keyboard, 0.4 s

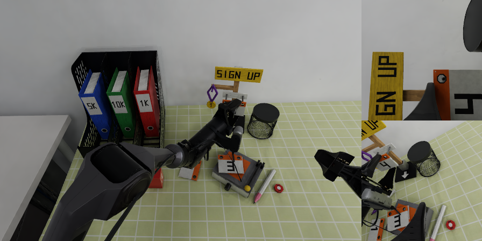R 307 384 211, -3 56 83, 88 41 -24, 83. L 153 466 455, 70 -4 71, 4 100 2, 59. Camera 591, -3 74 67, 100 5 0

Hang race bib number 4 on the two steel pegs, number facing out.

R> x1 L> d2 f1 w7 x5
